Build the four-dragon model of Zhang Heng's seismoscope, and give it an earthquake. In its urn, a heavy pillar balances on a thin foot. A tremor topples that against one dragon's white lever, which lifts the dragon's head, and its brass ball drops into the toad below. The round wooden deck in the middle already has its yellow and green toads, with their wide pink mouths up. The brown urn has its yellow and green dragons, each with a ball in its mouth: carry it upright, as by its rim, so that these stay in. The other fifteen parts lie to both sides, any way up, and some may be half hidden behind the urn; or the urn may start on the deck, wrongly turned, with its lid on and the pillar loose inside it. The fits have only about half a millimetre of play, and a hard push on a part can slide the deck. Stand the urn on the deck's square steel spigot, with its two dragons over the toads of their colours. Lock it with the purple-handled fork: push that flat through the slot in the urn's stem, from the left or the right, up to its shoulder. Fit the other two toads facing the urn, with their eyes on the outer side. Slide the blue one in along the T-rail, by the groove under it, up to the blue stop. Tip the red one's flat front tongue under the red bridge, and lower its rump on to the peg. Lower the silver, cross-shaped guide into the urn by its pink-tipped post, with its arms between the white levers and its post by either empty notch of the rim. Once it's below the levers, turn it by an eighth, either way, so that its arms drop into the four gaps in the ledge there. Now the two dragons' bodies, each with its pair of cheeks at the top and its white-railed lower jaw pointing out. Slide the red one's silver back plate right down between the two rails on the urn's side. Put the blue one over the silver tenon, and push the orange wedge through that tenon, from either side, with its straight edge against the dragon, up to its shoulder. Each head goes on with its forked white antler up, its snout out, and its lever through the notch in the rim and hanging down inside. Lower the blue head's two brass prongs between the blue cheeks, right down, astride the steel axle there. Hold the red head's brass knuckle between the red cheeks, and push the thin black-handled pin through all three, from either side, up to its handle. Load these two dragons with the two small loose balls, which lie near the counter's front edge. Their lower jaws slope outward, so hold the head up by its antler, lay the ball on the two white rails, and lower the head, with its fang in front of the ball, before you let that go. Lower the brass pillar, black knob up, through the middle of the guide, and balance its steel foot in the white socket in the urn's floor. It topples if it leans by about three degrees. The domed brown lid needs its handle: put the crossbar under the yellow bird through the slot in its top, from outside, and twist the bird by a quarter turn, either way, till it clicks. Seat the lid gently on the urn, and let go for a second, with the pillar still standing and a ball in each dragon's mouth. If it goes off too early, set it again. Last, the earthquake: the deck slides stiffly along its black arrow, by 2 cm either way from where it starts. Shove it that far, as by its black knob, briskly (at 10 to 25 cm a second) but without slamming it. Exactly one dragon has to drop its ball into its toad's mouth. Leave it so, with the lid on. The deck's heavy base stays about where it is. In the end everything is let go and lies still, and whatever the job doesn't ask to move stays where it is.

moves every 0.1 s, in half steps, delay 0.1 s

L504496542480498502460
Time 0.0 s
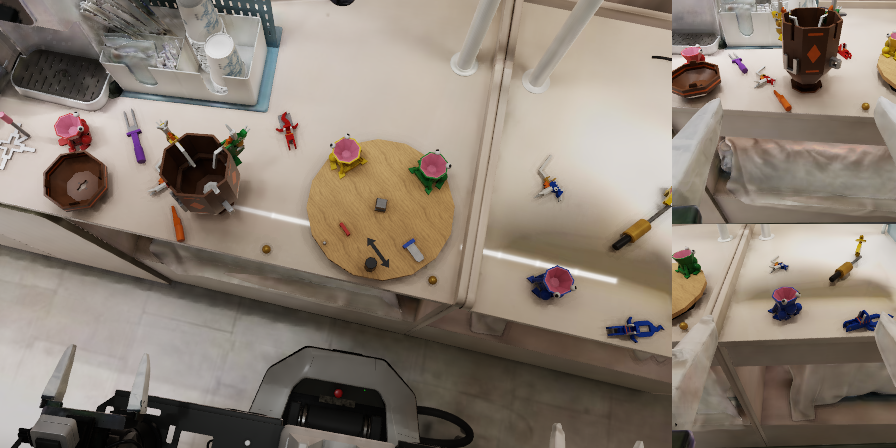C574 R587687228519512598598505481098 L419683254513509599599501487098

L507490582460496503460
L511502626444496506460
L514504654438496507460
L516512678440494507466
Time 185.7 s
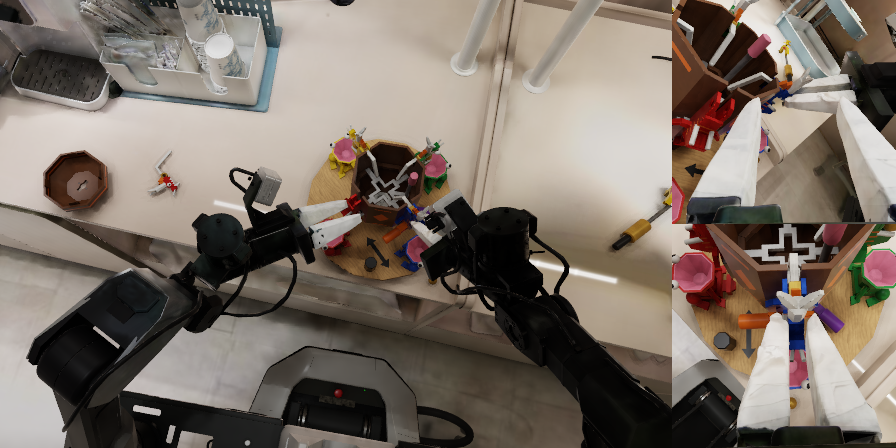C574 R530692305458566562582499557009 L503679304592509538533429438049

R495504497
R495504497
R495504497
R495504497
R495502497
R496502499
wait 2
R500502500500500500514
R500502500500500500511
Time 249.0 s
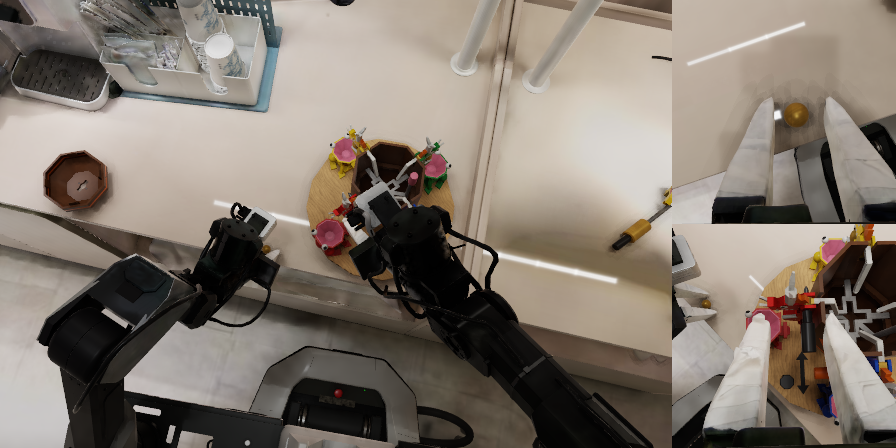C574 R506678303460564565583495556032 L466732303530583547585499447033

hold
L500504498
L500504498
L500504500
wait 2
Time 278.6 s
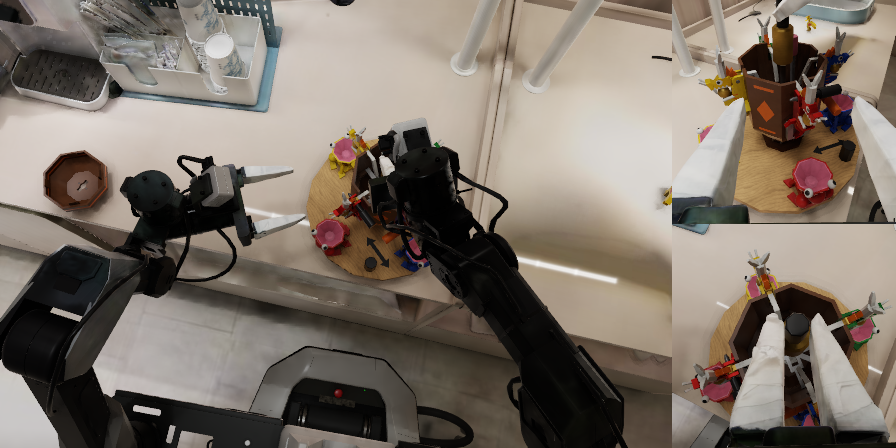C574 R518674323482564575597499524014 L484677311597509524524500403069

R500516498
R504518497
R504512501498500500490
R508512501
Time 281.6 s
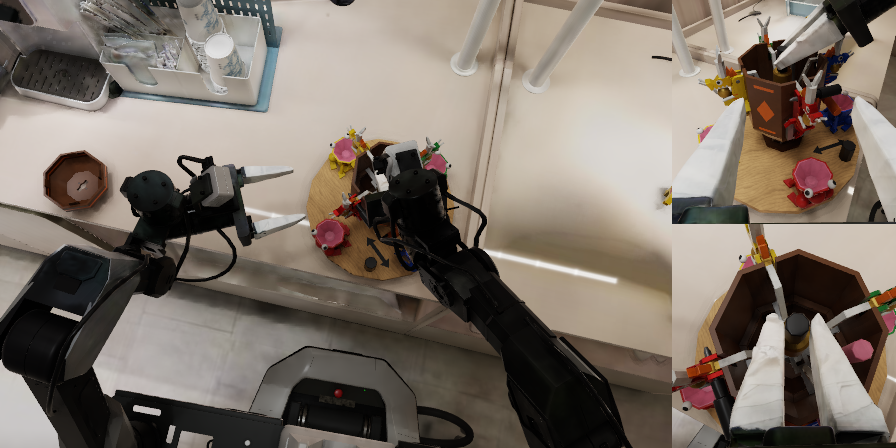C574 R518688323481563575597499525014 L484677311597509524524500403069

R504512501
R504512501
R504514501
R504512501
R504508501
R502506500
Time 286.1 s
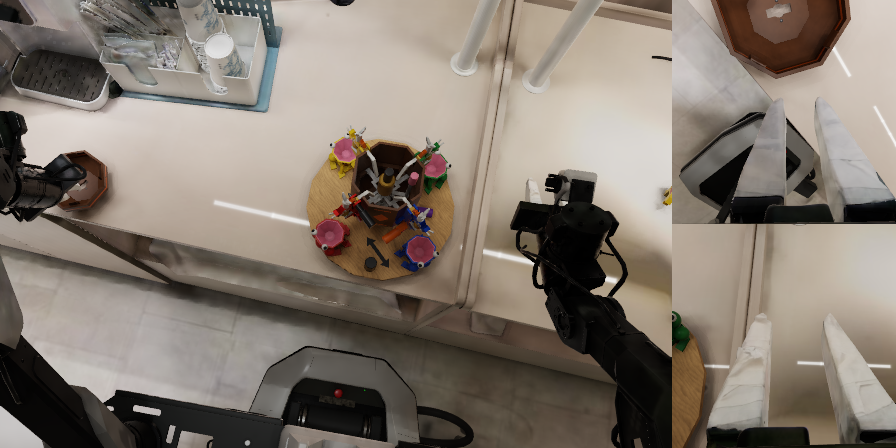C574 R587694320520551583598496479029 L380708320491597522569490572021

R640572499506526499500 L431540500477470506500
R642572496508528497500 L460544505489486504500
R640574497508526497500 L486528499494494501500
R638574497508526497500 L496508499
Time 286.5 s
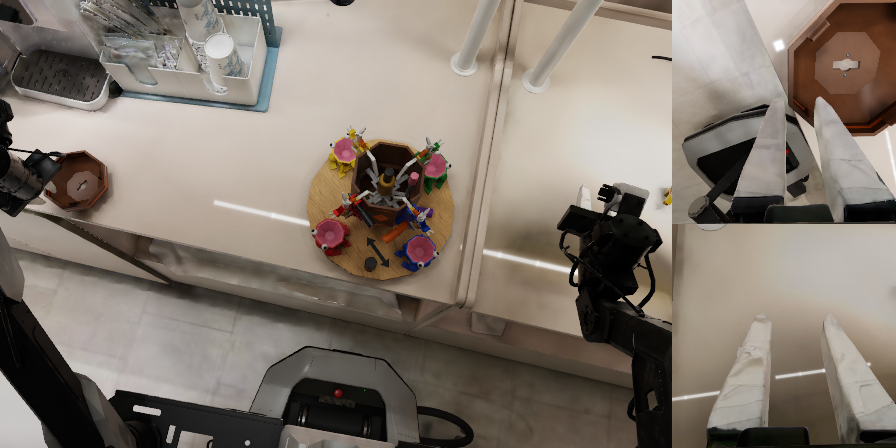C574 R613705321535545582592496462029 L371716321486599509558501582021

R641572494508526499500
R640570497510526498500 L498496498
R630560499509524496500 L498498498
R615554497509522496500 L498498498
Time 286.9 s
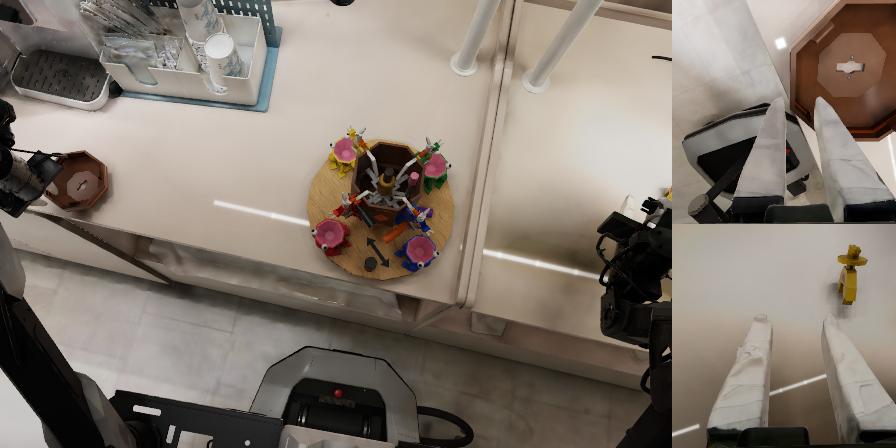C574 R639718320550540577584497447029 L371716320486599509558501582021

R581540510508514499500 L498498498
R557530520504508499500
R528514519
R512504510
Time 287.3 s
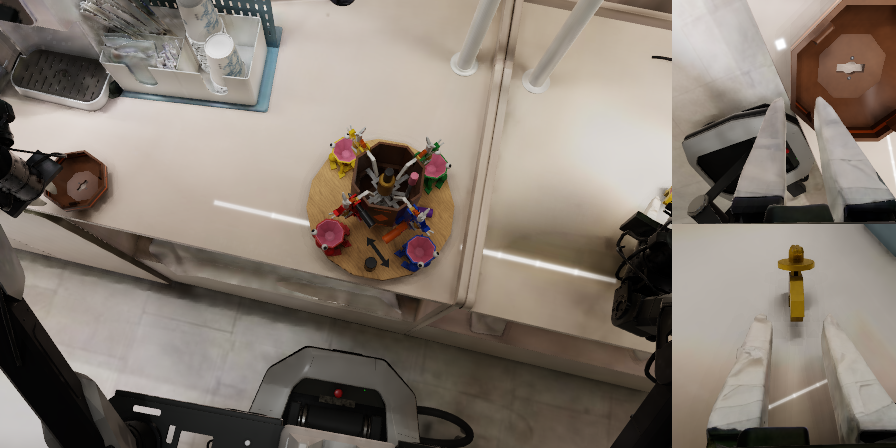C574 R650724322556536575581498441029 L371716320486599509557501582021

R504502501
R504504499
R504504499
R504504499
R502504500
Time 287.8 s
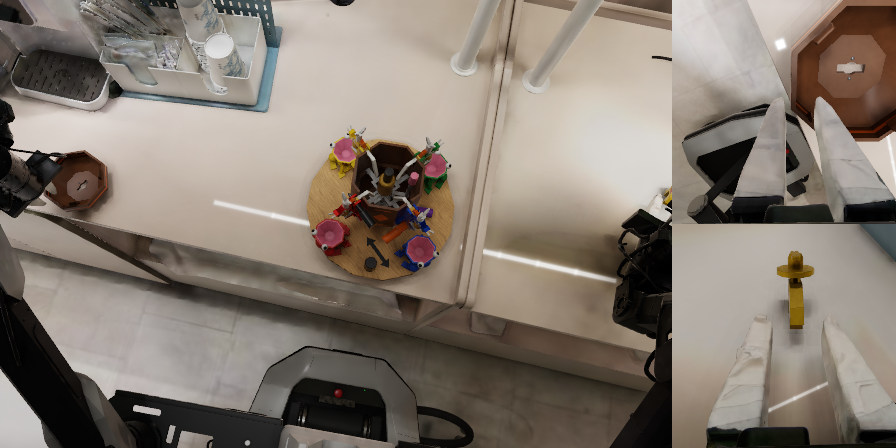C574 R651724322556536575581498441029 L371716320486599509557501582021

hold
hold
hold
hold
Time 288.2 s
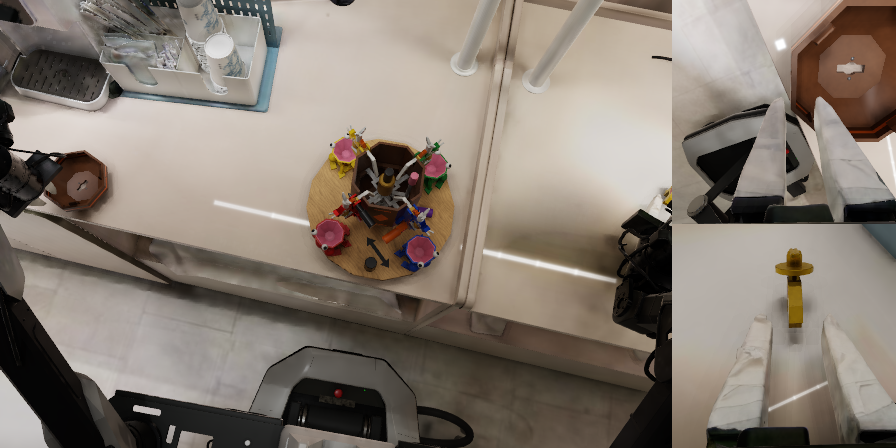C574 R651724322556536575581498441029 L371716320486599509557501582021

R513506518502500500500
R527514534504500499500
R528518533
R523516526
R517508525
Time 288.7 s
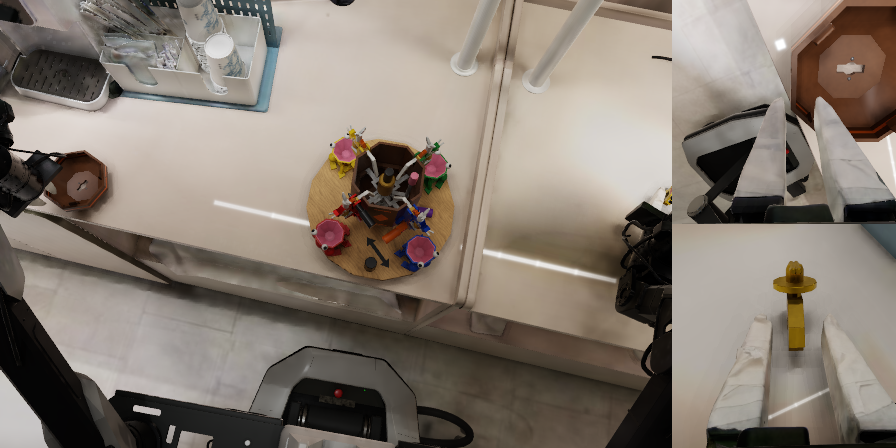C574 R655727328556535575581499441029 L371716320486599509557501582021

R517506525
R511504514
R505502505
hold
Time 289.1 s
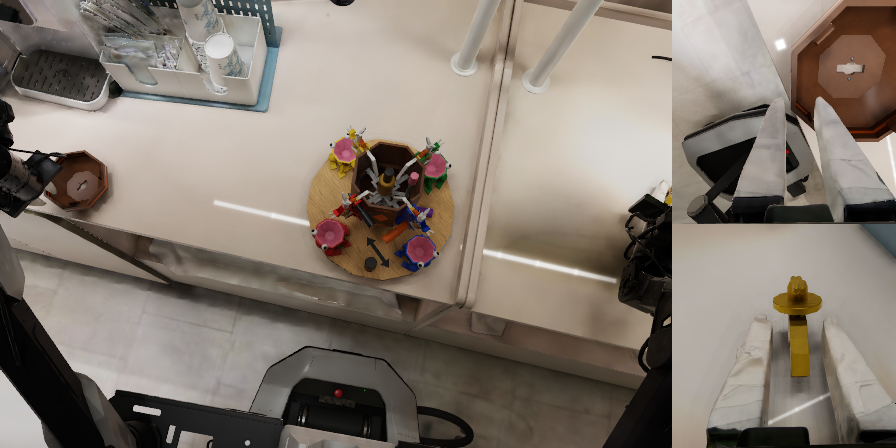C574 R658728331556535575581499441029 L371716320486599509557501582021

hold
hold
hold
R498500500500500500471
R500500500500500500471
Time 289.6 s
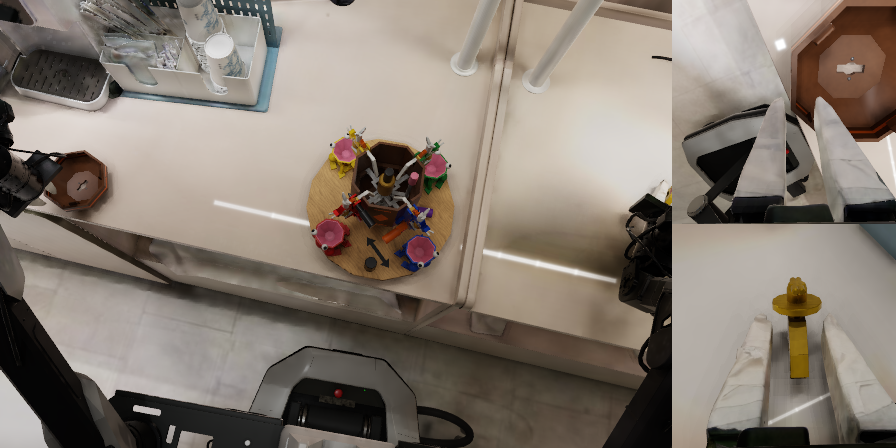C574 R658728331556535575581499441017 L371716320486599509557501582021

R500500500500500498484
R500502500500500500492
R500502498500500500492
R498502498500500500492
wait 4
L498520502500502498500
L494542503
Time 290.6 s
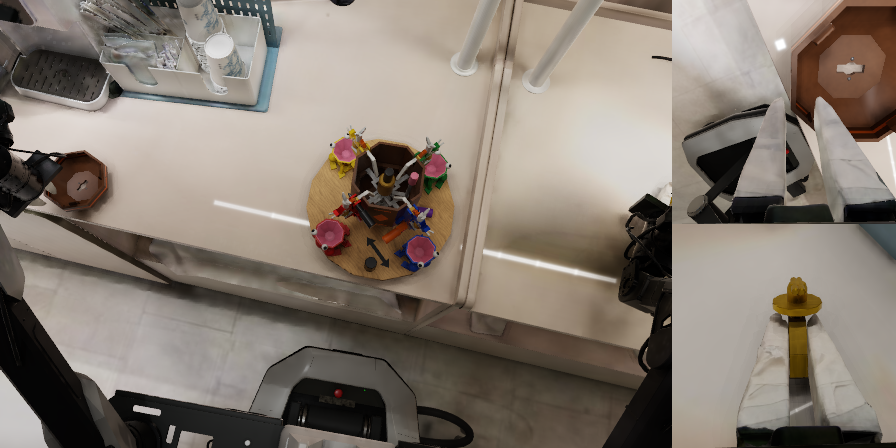C574 R658728331556534576581499441010 L370716321486598510557500582021

L494546501
L498546498
L498538500
L498534502
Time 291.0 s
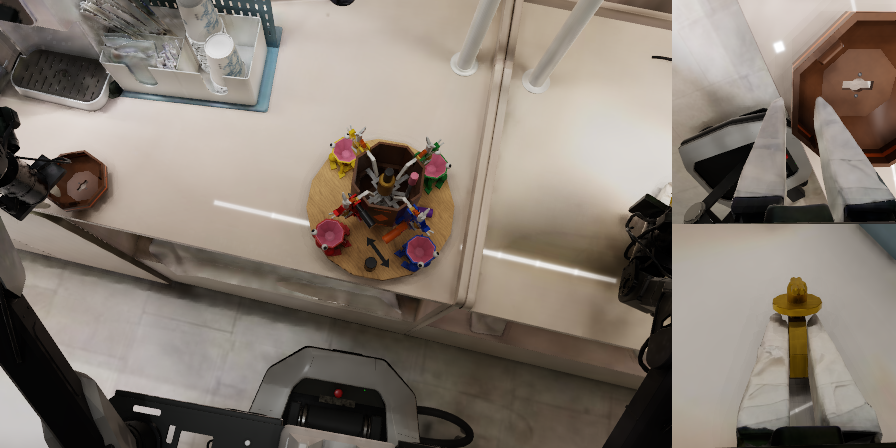C574 R658728331556534576581499441010 L369723322486598510557500582021

L500522500
L502512498
L500506500
L500504500
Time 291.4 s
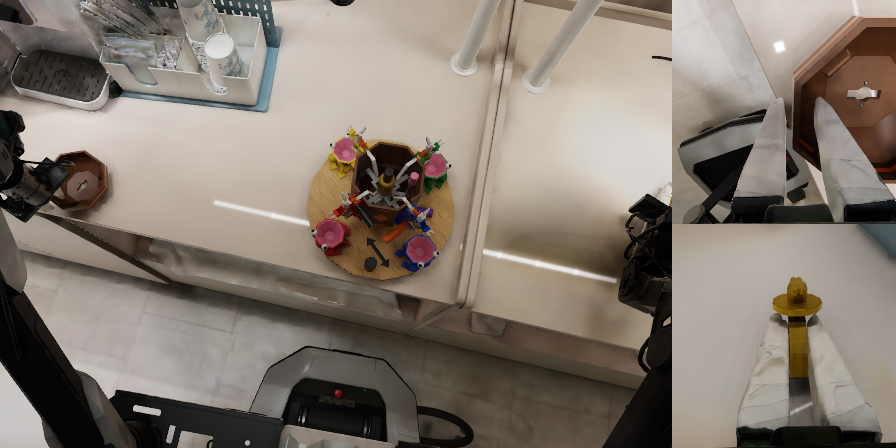C574 R658728331556534576581499441010 L369726322486599510557500582021

hold
L502504500
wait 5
L500500500500500500479
L500500500500500500479
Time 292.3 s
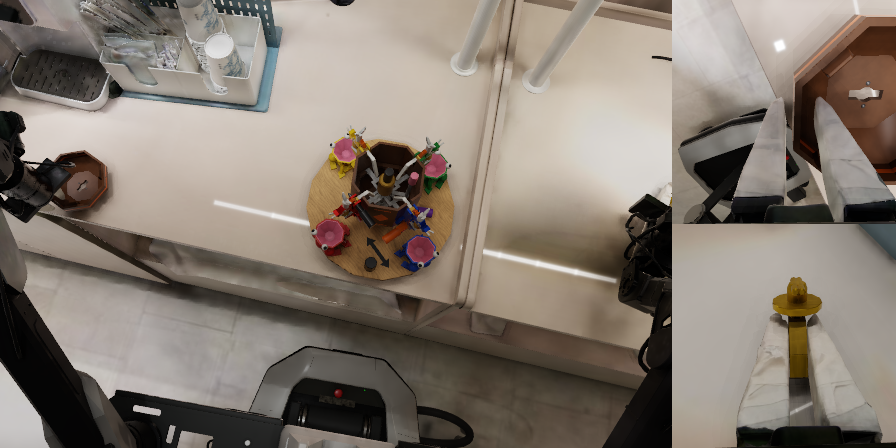C574 R658728331556534576581499441010 L369726321486599510558500582008

L500500500500500500492
hold
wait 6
R500480502 L500474500
R500460502 L500446500
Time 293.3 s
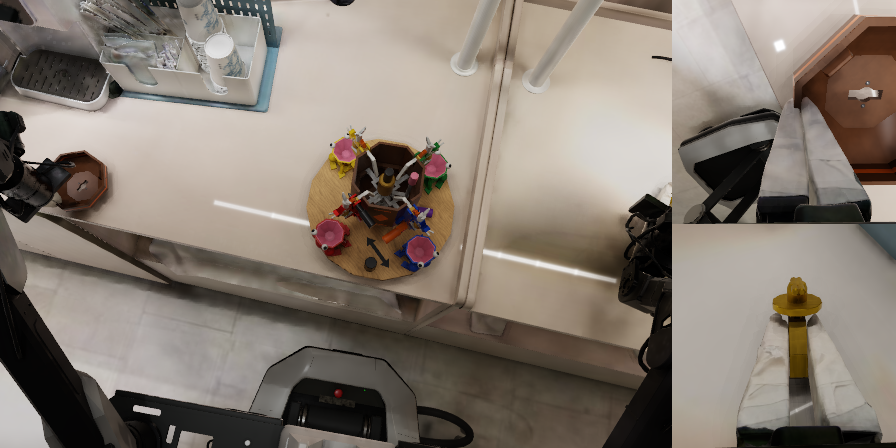C574 R657728331556535575581499441010 L369726321487599509558501582004

R470454493500490498492 L541448490503514493497
R443452488501480496492 L582456483510526486497
R398466466497468496492 L623464463509536480497
R365474450493458495492 L640464454508540478497
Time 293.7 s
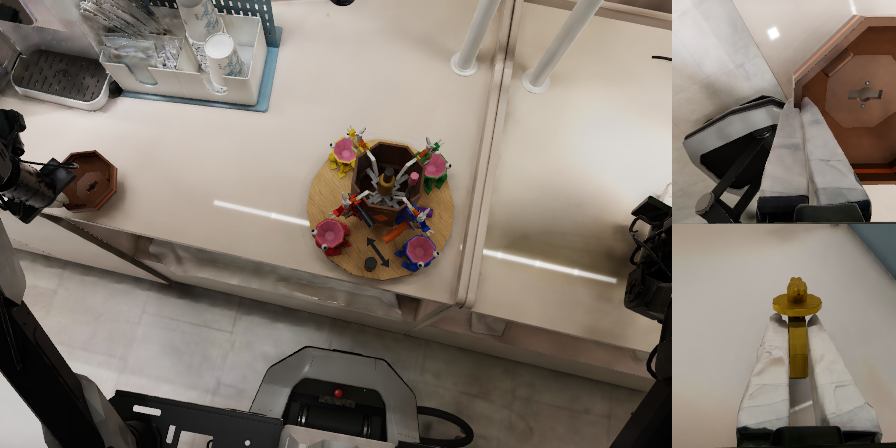C574 R650720327548535580586497450010 L382718317498599512569493572004

R341474444493452495492 L645458449512542479497
R343472439495452495492 L643456449514542479497
R344474437497452492492 L643454447514542479497
R344476437497452492492 L641456448514542479497
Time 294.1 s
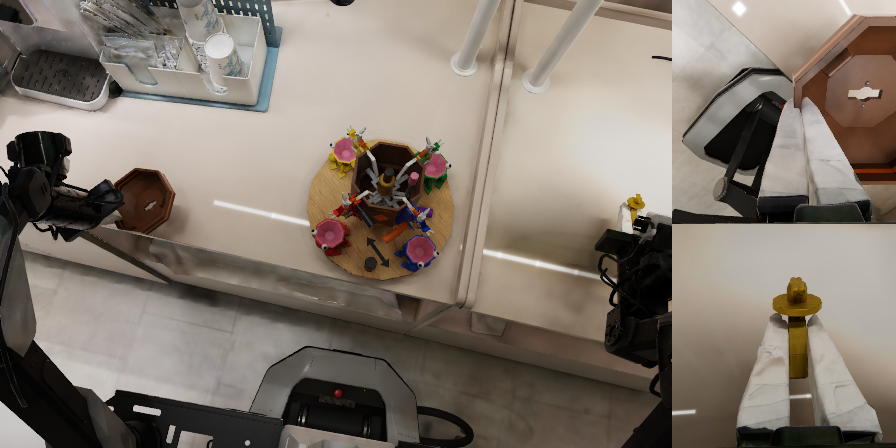C574 R622715315522536590598491480010 L410711308517597517584476549004

R344476437497450494492 L643456447516542477497
R346474435499450494492 L643456445516542477497
R347474432499450492492 L643456445516544477497
R347476430499450492492 L643456445516544477497
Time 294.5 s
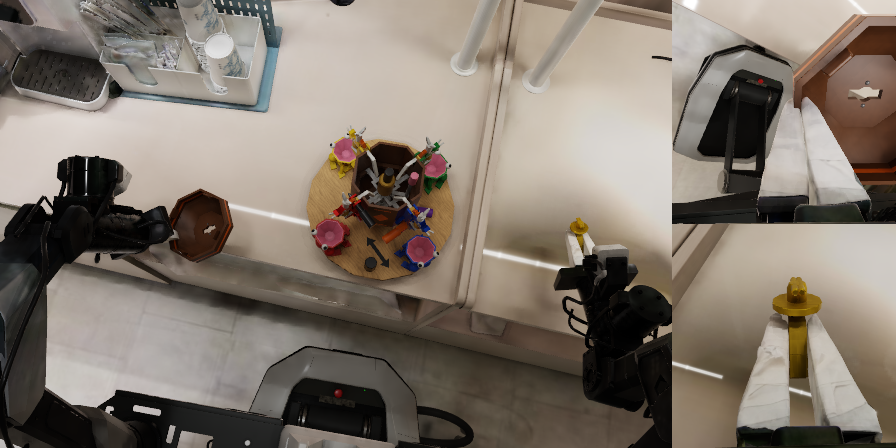C574 R593711303494538592598486513010 L438704298538591518588458521004

R347474432499450492492 L640456444516544477497
R347472432499448492492 L642454442516544475497
R347470430497444492492 L642454442518544474497
R349468430494444491492 L642456442518544474497
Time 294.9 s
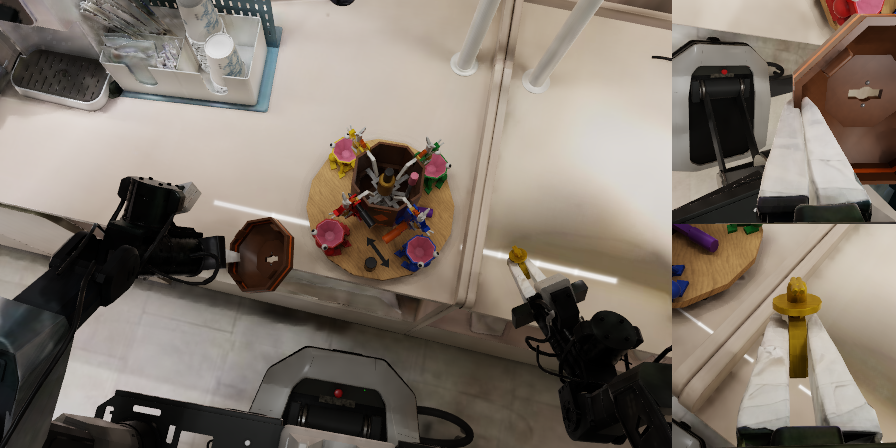C574 R565707290465541584587481545010 L465696288557581513582444491004

R351462430494444491492 L639458440516544475497
R349458430494442491492 L636460443516542475497
R352454436494442489492 L607468454512534479497
R352454436492440489492 L583472464509526482497
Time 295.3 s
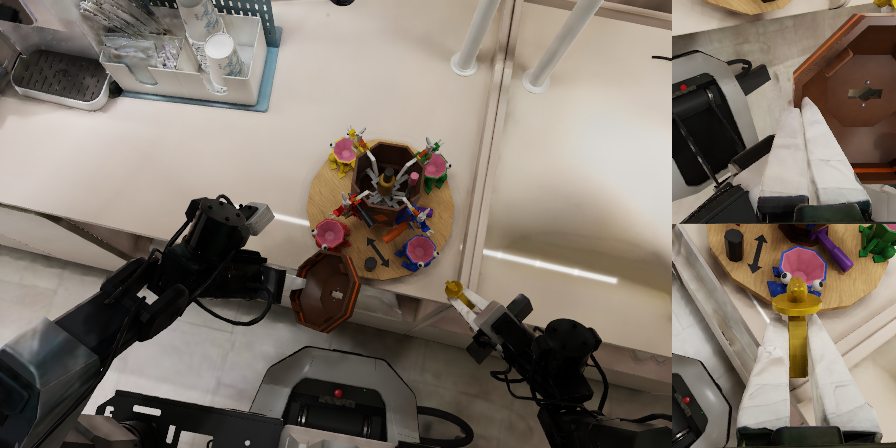C574 R538703276442551563563481575010 L490689277571570503566434464004

R372456446495450493492 L543484482504512491497
R394460454497458494492 L519490492503504495497
R427460479499476496492 L504494501
R447456498502490500492 L502496502
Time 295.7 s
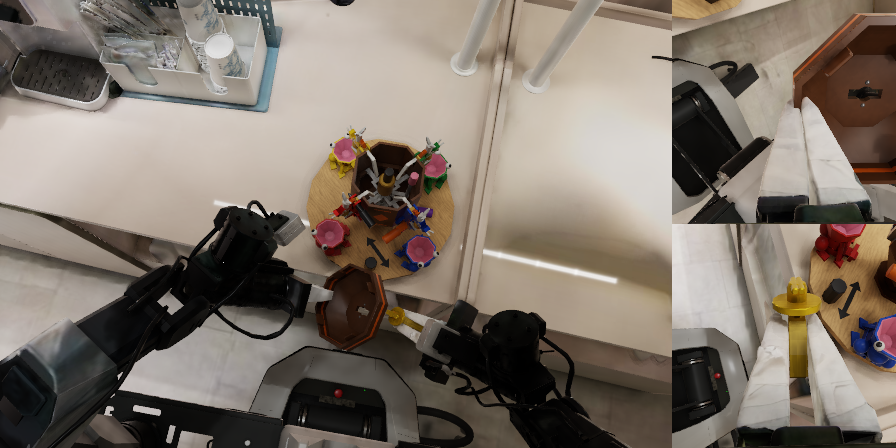C574 R519697267430558542540483590010 L495688275574568500562433460004

R469464506 L502496500
R482480501 L502496502
R491492498
R491494498
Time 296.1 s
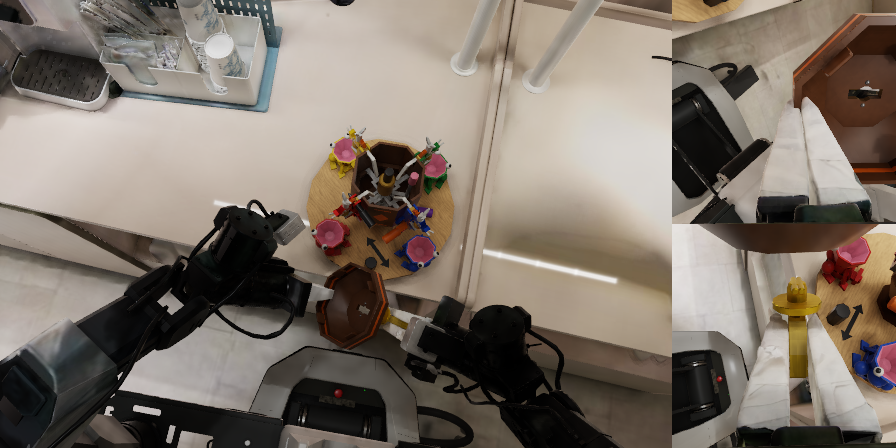C574 R516694268430557543540481590010 L495688275574567501562432460004

R491494498
R491494498
R494494499
R496496499
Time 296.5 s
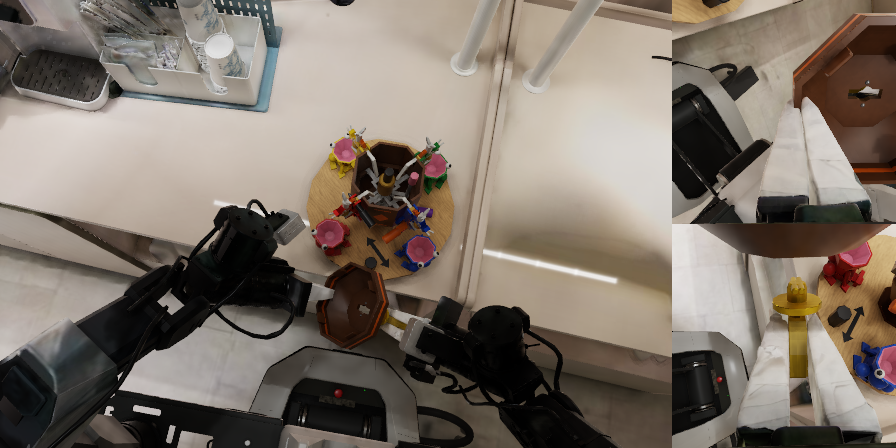C574 R515693268429557542539481590010 L495688275574567501562432460004

R498496498
hold
hold
hold
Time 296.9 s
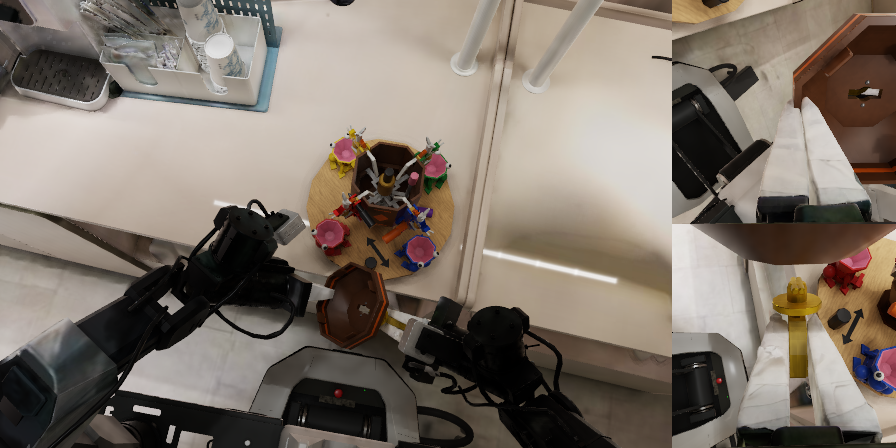C574 R515693267429557542539481590010 L495688275574567501562432460004

hold
R494500503
R491500504500496500492
R489498504
R491498504
R494500503
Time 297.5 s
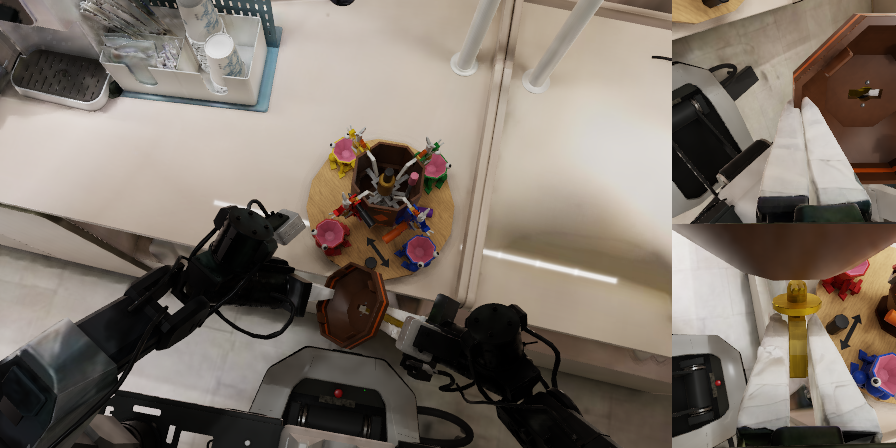C574 R513691268429556542538481590010 L495688275574567501562432460004

hold
R500504500
R500504500
hold
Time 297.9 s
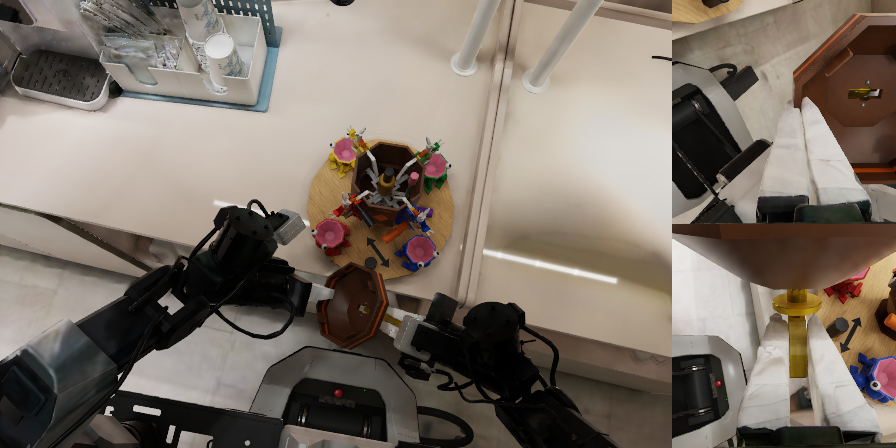C574 R513691268429556542538481591010 L495688275574567501562432460004

hold
hold
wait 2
R496496501
R492492501
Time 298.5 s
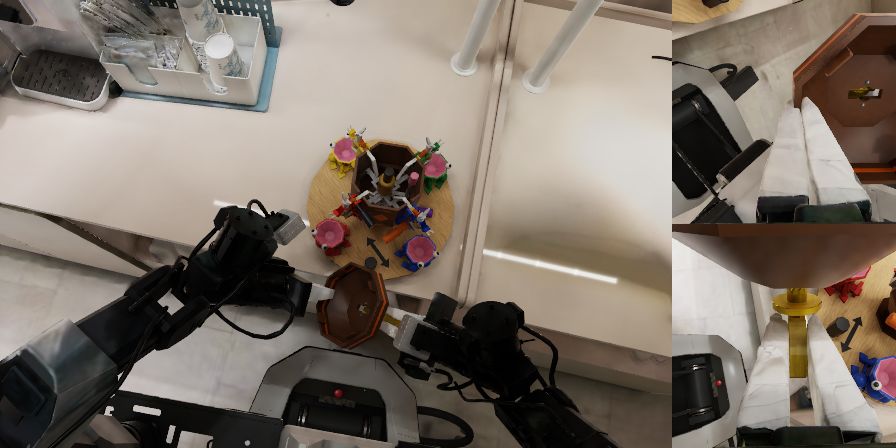C574 R513691268429556542538481591010 L495688275574567501562432460004

R488490502
R488490502
R488490502
R488488502
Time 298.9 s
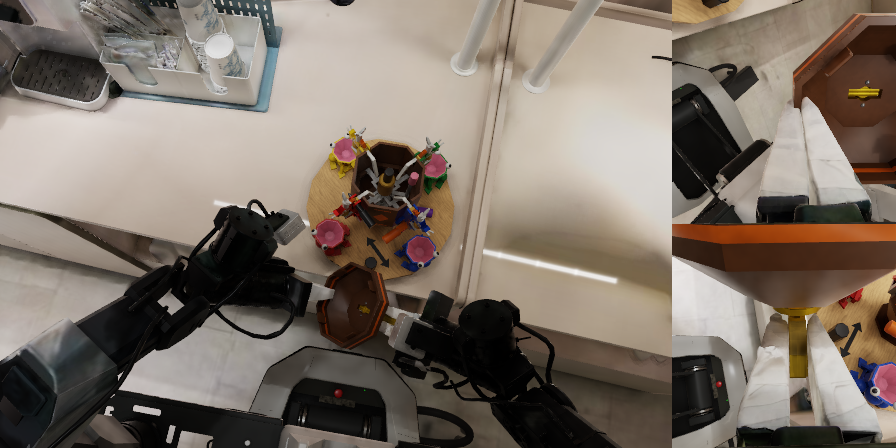C574 R511690269428556541537481591010 L495688275574567501562432460004

R492492499
R496496499
hold
hold
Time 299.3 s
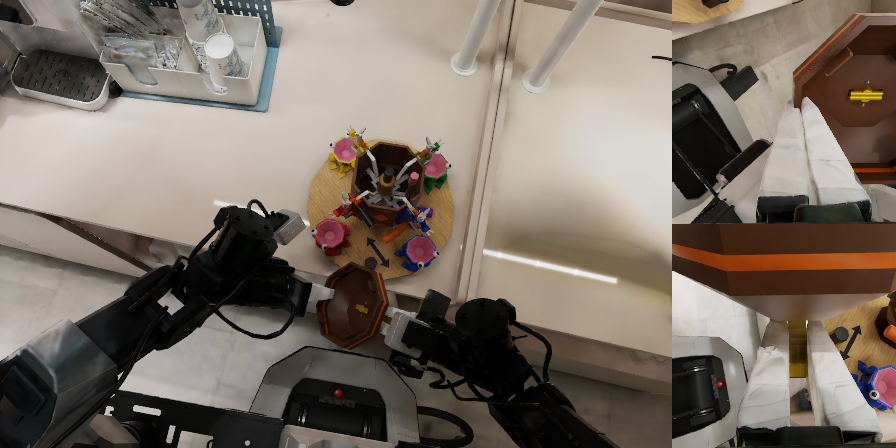C574 R510689269429557541537481591010 L495688275574567501562432460004

R500498500496496503492 L503498506510510498497
R500498502492494501492 L504496511522520496497
R503498506490492502492 L507492517525526493497
R503498506491490504492 L512492520527526493497
R505500505491492504492 L514492520525524493497
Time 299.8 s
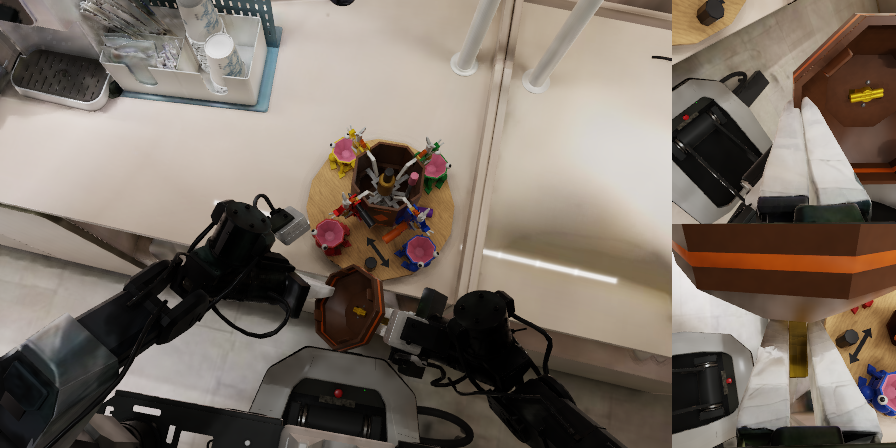C574 R509689268426559533532487594010 L496687277576565498551438440004

R505498505491492504492 L513492518525524493497
R505498505491490504492 L513490518526526495497
R505498505491490504492 L513490518526526495497
R505498507491492504492 L513490518525524493497
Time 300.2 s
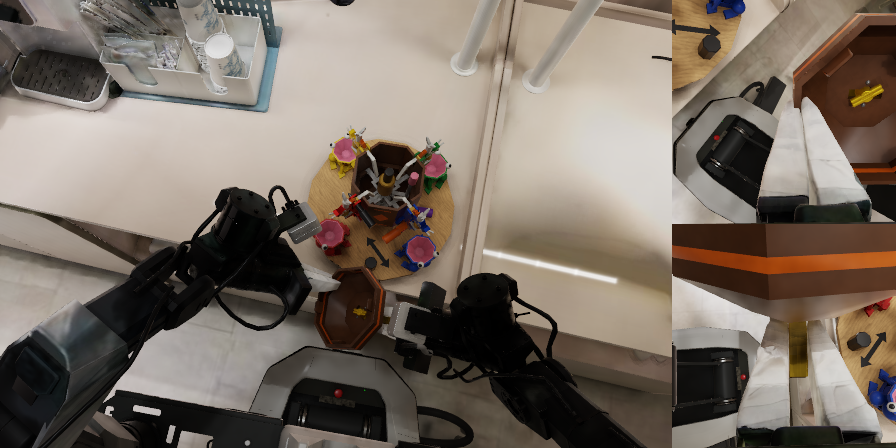C574 R509689267423559524525494597010 L498685280578563495536449421004

R503498508491492504492 L515490514525524493497
R503498506491492504492 L515488514525524493497
R505496505491490504492 L515486514525526493497
R505496505491490504492 L514486512525526493497
